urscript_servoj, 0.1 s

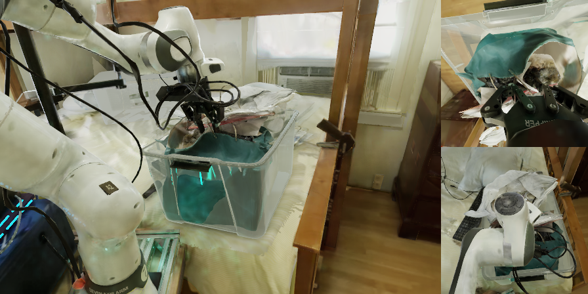R joints 48 -34 17 -150 3 128 -1, 364 -190 319, 10 -18 -98, 47 88 -12, 47. Camera -411 -270 657, 89 6 -46, 3 -100 -6
servoj([0.8315, -0.5927, 0.2978, -2.6227, 0.0541, 2.2268, -0.0089])
rq_move(113)

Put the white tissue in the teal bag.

servoj([0.8474, -0.5928, 0.3031, -2.4363, 0.1148, 1.9928, 0.0981])
rq_move(88)
